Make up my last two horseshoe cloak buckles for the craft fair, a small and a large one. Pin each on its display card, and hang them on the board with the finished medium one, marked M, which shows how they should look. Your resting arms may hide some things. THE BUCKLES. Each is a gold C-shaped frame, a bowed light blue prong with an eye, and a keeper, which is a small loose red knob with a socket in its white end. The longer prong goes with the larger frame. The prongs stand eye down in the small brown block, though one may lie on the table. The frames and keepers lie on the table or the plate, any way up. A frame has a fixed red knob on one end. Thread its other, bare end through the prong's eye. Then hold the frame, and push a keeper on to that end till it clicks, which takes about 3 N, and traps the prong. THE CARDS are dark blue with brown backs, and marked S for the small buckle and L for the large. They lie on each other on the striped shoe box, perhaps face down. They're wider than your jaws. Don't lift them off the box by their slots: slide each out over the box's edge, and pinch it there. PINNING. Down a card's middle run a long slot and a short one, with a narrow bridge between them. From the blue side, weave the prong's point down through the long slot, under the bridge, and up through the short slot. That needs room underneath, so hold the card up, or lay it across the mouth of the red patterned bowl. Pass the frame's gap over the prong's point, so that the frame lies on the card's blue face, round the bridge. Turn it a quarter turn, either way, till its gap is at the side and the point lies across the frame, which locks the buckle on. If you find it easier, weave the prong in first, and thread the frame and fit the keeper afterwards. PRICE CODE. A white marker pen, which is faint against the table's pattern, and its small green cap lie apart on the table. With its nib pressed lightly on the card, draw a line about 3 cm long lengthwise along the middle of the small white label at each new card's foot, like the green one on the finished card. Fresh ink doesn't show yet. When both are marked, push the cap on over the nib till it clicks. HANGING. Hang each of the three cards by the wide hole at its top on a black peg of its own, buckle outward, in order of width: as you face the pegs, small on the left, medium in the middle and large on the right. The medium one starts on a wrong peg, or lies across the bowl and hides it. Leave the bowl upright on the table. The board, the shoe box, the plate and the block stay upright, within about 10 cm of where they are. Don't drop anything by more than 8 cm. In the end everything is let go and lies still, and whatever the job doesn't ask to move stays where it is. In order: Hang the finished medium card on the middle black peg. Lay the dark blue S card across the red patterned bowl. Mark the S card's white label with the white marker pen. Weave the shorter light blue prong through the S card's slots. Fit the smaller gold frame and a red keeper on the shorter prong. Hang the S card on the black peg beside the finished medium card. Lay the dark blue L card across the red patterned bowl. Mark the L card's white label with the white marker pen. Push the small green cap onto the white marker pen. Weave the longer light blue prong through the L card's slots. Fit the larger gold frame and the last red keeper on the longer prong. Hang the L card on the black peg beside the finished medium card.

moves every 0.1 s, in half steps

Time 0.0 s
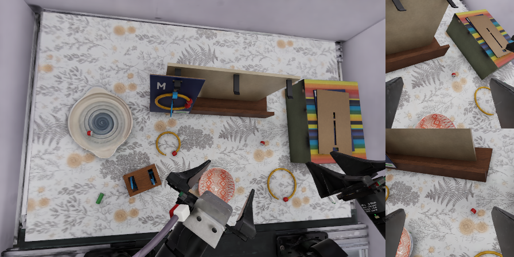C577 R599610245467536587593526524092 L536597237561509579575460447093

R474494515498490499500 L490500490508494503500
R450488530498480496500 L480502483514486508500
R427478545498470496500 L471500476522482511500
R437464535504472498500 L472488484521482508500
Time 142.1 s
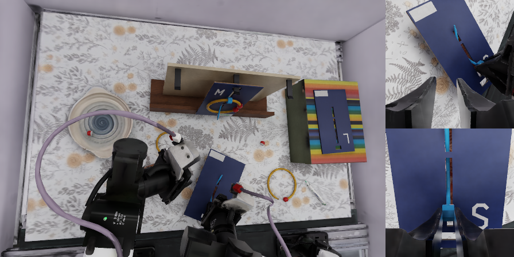C577 R544657211520585549591502459012 L523634233585550517544452424023

R514510498500500493490
R512510497500498493490
R511510496
R508508496
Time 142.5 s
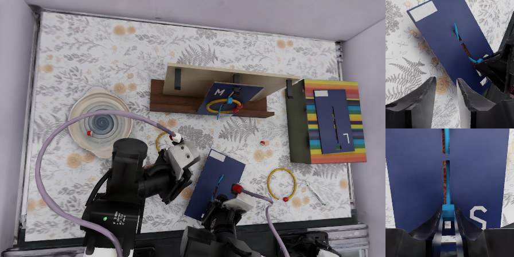C577 R545657211521584550591501460012 L523634233585550517544452424023

R505504496
hold
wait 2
L525512513505508506500
L550522527512518511500
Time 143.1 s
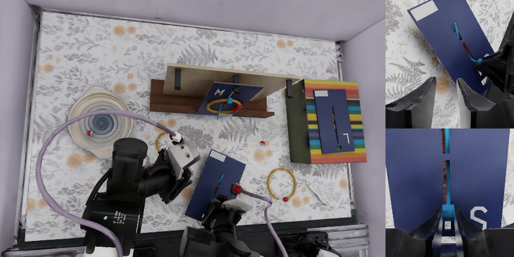C577 R545658210522584550592500460012 L524635233585551515543451424023

L563528539516522515500
L574522552525524516495
L572514564535524516495
L570510564539522514500
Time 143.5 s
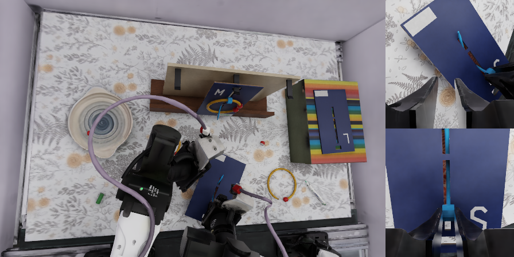C577 R545658210522584550592500460012 L535642237582557506537456418019

L575516563541524515495
L576520562541522515495
L576518562539522514500
L578520560540522513495
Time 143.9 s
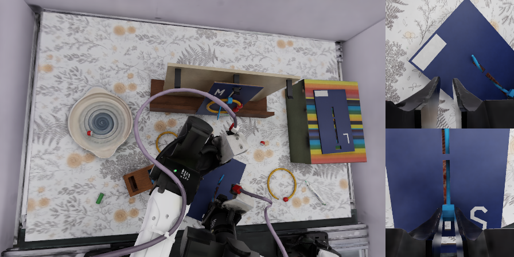C577 R545658210522584550592500460012 L546648242577563503529469409014

L579520561540522513495
L579518558540522513500
L583522556543524512500
L582526554545524513500
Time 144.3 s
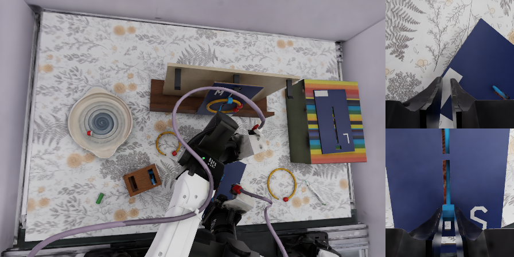C577 R546658210522584550592500460012 L557655247573568502519482404009

L572522551542522511500
L553518539532516507500
L536512532526510502500
L523506519521506498500
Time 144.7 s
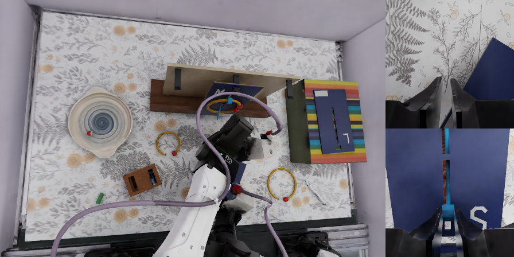C577 R546658210522584550592500460012 L563660249569572502512492401009

L515506514520502497500
L512506511514502498500
L508504506511502498500
R499500502506500499490 L513492510511502498500
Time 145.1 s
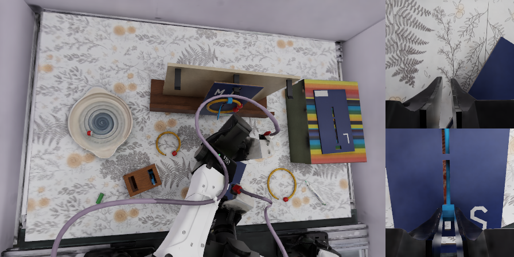C577 R546658210522584550592500460012 L563662250570572504512494401009

R498502503510500497490 L513490510511502498500
R495502506516500495490 L512492507510502497500
R496500509520500493490 L512492507510504497500
R495500516526502492490 L511492506510504497500
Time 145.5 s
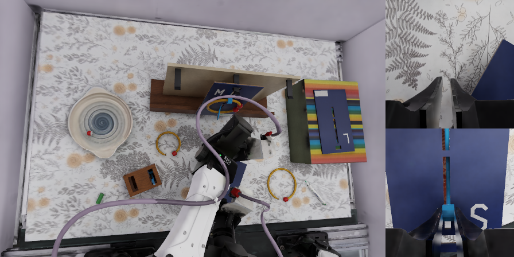C577 R546658209523582552592498461012 L564662251570571506512496401009

R495498521528502493490 L506494505506502499500
R494492525529504494490 L502496504
R494492528529504494490
R495492531531504495490
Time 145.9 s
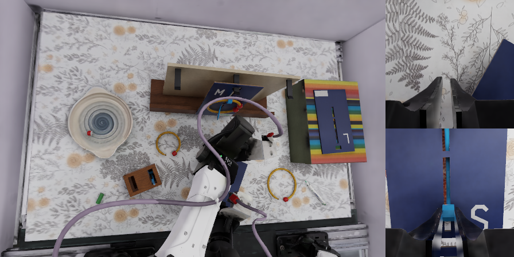C577 R547659209527576559592497461012 L565662251570571507511499401009

R495490531532502494490
R495490534531502495490
R495490534531502495490
R494492535530502497490
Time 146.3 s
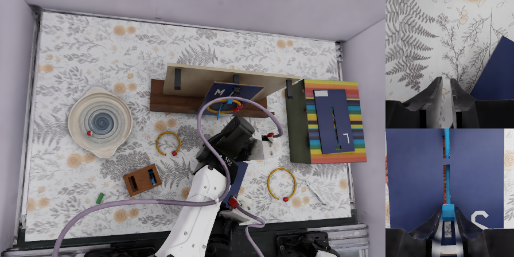C577 R548659211531569565592496461012 L565662251570571507511499401009

R494492535528502496490
R495492534527502497490
R493492532526500499490
R493492532523500499490
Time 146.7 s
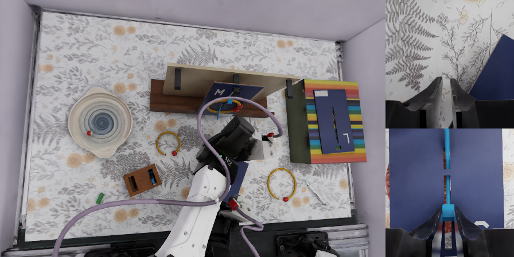C577 R549658214533564570592496460012 L565662251570571507511499401009

R495494534523500499490
R497494535524502498490
R500496537524502498490
R499496532521502498490
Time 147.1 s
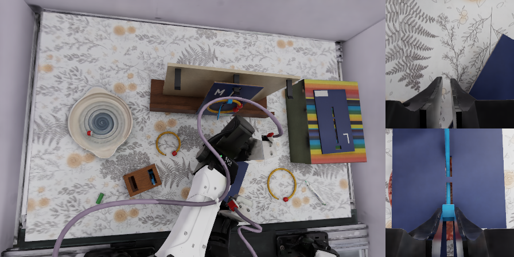C577 R549658216534560573592496460012 L565662251570571507511499401009

R495494526517500500490
R495494521516500502490
R495496521513500502490
R495496521513500502490
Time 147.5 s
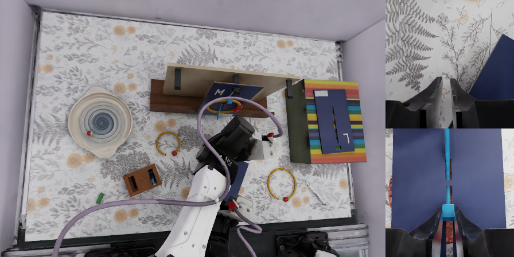C577 R549658216534558574592496461012 L565662251570571507511499401009

R493494520513500502490
R492496517512500504490
R492498514509500504490
R494496511506500502490
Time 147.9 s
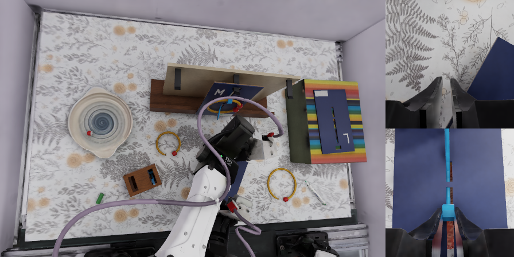C577 R549658218533555576592499461012 L565661251570571507511499401009

R497496508
R499498504
hold
hold
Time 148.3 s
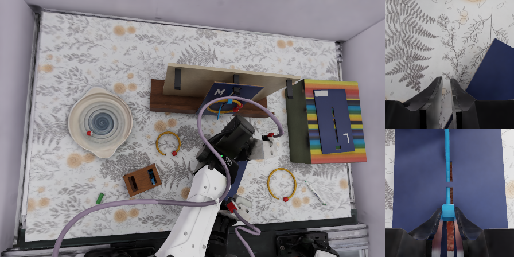C577 R549658218533554577592499461012 L565661251570571507511499401009

hold
hold
hold
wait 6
R500498500499500502514
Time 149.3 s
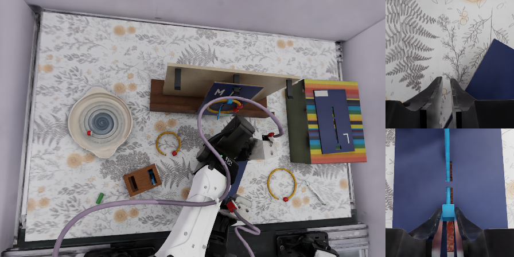C577 R549658218533554577592499461012 L565661251570571507511499401009

R500498500499500502511
R500498500499500502510
R498498496
R496498495
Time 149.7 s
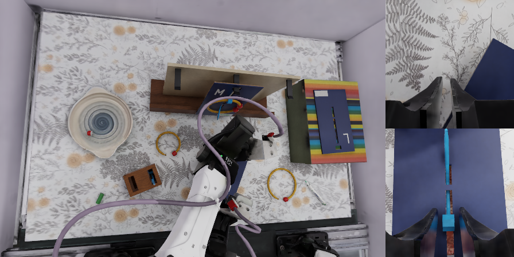C577 R549658219534554577592499460023 L565661251570571507511499401009

R496498495
R490466483 L496476512
R486434472 L491450526500496500500
R489436474 L468444536498482503500
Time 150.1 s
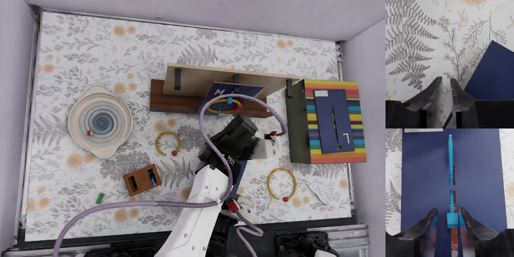C577 R547653219533554577592501460023 L565658253570571507511499401009

R498460476 L441452543494468508500
R513488480 L407478531488458513500
R514496485 L393486520485452516500
R507498488 L420486510490462513500
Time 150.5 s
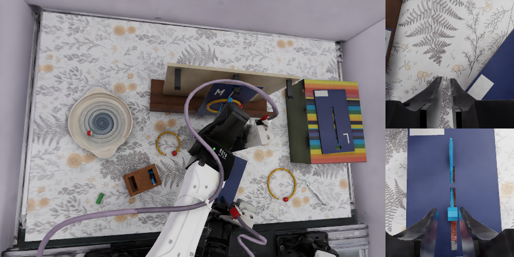C577 R547650218534554577592500460023 L555653258565574516528496404009

R504498488 L419498492488464516507
R503500490 L413514480484462518507
R503500490 L419522478484466515505
R502488501491490496500 L411524476482464517500
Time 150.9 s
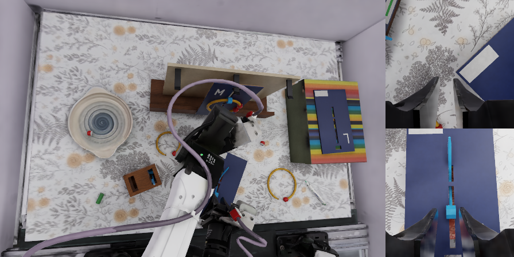C577 R547650217534554577592499460023 L546652257559578520540493409015

R503476512483480490500 L409522475485462516500
R502474517481478489500 L422522474485466516500
R502472521478472486500 L414526471484464518508
R504478528475470484500 L410526473486460519508
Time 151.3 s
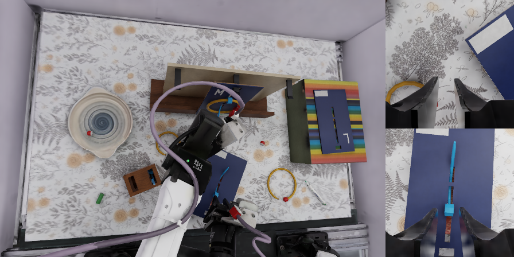C577 R547645217528558576595492471023 L535654253550583524555491417020

R504488525478474483500 L419528475487466518506
R503490527476470482500 L412530477484462518500
R501490526474464481500 L409528485486458519500
R501490528471458479500 L398532494483452520500
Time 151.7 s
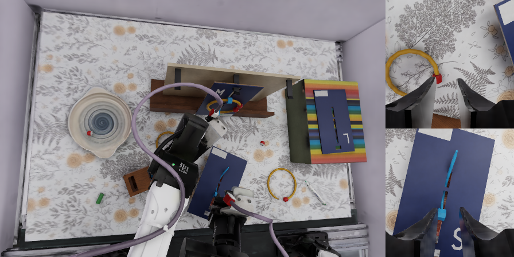C577 R548642220524565573597481486023 L524657251540588526568490428023

R503488530471456479500 L390532498482448521500
R506490529471454479500 L393526513483448520500
R504496528473454480500 L403524517483450520500
R501500523476462485500 L426522515485462516500
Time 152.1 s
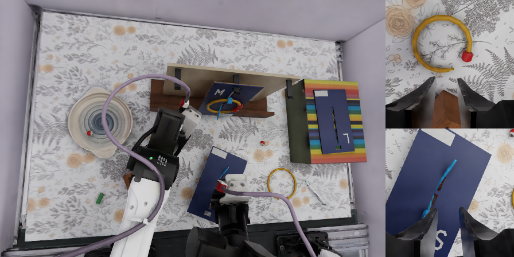C577 R550640223518572567595470507023 L509659253527592528584491446023

R501504523480464487500 L446530522489470514500
R499504522481466489500 L462538521490476513500
R499502522484468491500 L466542522490478510500
R497500520488474496500 L470536520493482510500
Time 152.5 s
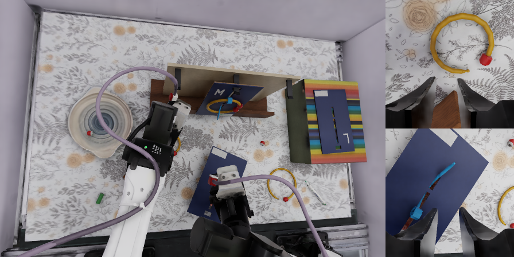C577 R551640225514577562590464524023 L505662256521594526589493455023

R499500522486472495500 L477524518497486508500
R499502524485470494500 L483516512498490506500
R501502526485470494500 L486512512499492504500
R501504528486468495504 L487512510499494504500
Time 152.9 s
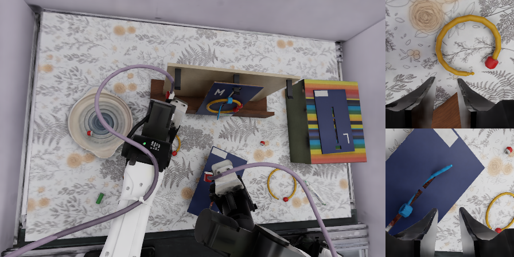C577 R553640226512581558584461537023 L504663256520595526590493457023

R500502527488468496500 L487514510499494504500
R500502527488466496500 L487514510499494504500
R497500525488472499500 L488512509499494504500
R495502521493480502500 L492506507
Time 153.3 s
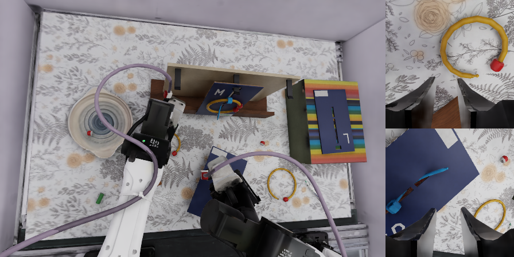C577 R555640228509584553576460551026 L503665257517595525591494459023

R492502517496488505500 L498500506
R489500514500492507500 L499498504
R489500514501496508500
R488500516501496508500
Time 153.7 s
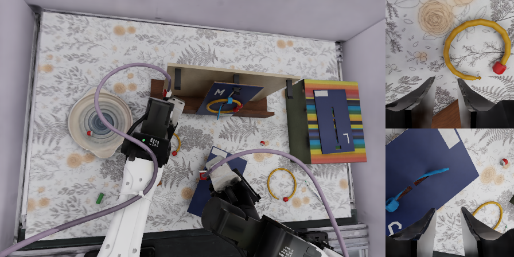C577 R555641229507585552574460554026 L502665258517595526592495460023

R489500514501498508500
R492500511502500507500
R495500506
hold
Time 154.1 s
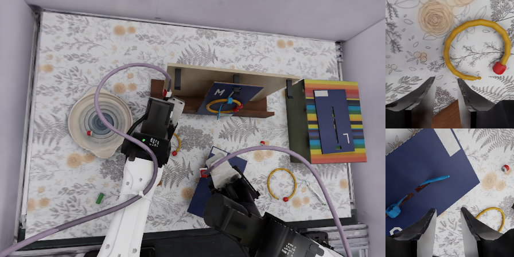C577 R554641230504585553575462554026 L502665258517595526592495460023

hold
hold
R508502506493486492500
R515504514487472488500
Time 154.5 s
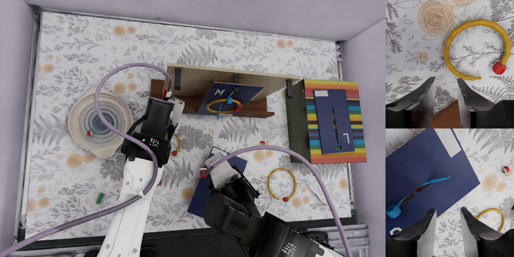C577 R554641231503585552573463557026 L502665258517595526592495460023

R522506521482460484500
R525508523480452483500
R525510523480448483500
R523512519480444483500
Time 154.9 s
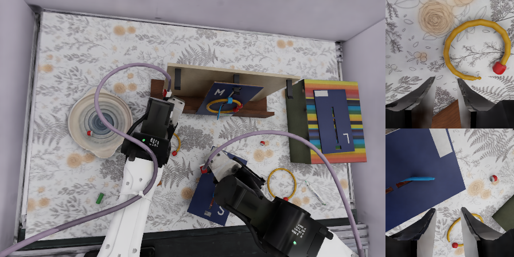C577 R558642235501589545558463572026 L502665258517595526592495460023

R522514521479442485500
R523514522479440485500
R525516523480440487505
R528516523480440487505
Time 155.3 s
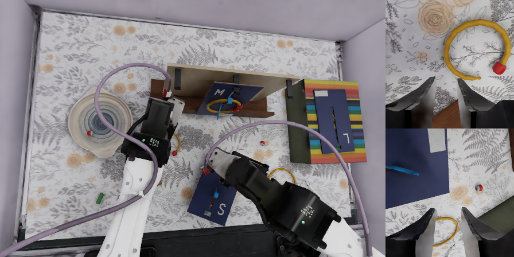C577 R564644240497593535536468588028 L502665258517595526592495460023

R529518521481440489500
R529520521481438489500
R532522521480438490500
R532522521480438490500
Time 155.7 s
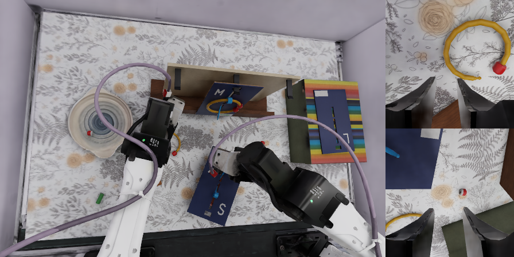C577 R569646244495596528514473595030 L502665258517595526592495460023

R535524521480438493500
R537528517479436492500
R540534513479436492500
R540532513479436492500
